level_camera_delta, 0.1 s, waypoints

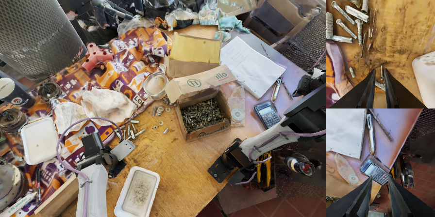R 545 652 294, 2 100 4, 88 0 -47, 33. L -186 760 57, 10 98 16, 74 3 -67, 18. Camera 794, 0 94 35, 100 0 0

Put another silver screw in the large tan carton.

R499500500500500500501 L500516494495497498501
